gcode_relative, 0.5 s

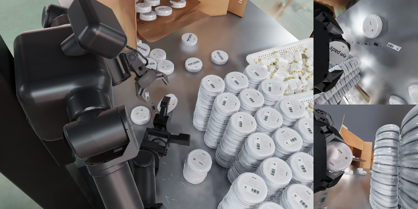R 302 48 145, 61 78 13, 17 3 -98, 89. L 277 97 147, 41 -49 -77, 91 28 31, 106. Camera 16 -551 1016, 22 56 -80, 93 -35 1

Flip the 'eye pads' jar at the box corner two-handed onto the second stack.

T1 G91 G1 X0.4 Y0.0 Z0.1 A0.0 B0.0 C0.0 S53.6
T2 G91 G1 X44.9 Y22.4 Z-18.3 A11.8 B-6.9 C-3.1 S106.6
